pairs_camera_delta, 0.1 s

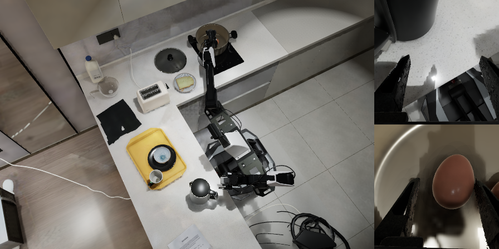R 183 -707 2517, -16 -31 94, 98 -17 11, 57. L 209 367 1886, -73 17 66, 0 -97 25, 73. Camera 1967, 0 -45 -89

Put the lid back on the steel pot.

R: position x=+0 y=-1 z=-3 rotation rx=+0.0 ry=-0.1 rz=+0.2 | L: position x=+0 y=+0 z=+0 rotation rx=+0.1 ry=+0.0 rz=+0.0
